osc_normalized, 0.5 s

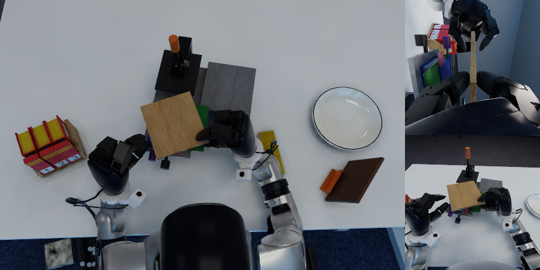R 252 2 185, 9 100 0, -1 0 100, 7, tips -11 78 126, -11 93 124, -49 43 59. L 243 122 187, 80 -60 0, 1 0 100, 29, tips 8 63 126, 9 100 133, 46 40 57. Camera 1 0 849, 36 -1 -93, -2 -100 0

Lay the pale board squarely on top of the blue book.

[0.000, 0.000, 0.000, 0.000, 0.000, 0.000, 1.00, 0.000, 0.000, 0.000, 0.000, 0.000, 0.000, 0.000, 0.000, 0.000, 0.100, -0.078, 0.005, -0.002, -0.004, -0.001, 0.45, 0.000, 0.000, 0.000, 0.000, 0.000, 0.000, 0.000, 0.000, 0.000]
